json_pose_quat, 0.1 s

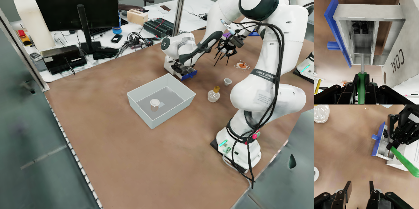R 420 155 175, 26 30 -92, 91 23 33, 37. L 529 287 91, -4 -75 -66, 100 -4 -2, 16. Camera -57 1133 788, 48 -45 -76, -62 -78 7
{"right": {"position": [0.420, 0.155, 0.175], "rotation": [0.016, 0.586, 0.785, 0.200], "gripper": 0.037}, "left": {"position": [0.529, 0.287, 0.091], "rotation": [0.278, 0.654, 0.636, -0.301], "gripper": 0.016}}

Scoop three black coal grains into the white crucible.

{"left": {"position": [0.523, 0.305, 0.089], "rotation": [0.263, 0.662, 0.636, -0.298], "gripper": 0.000}}
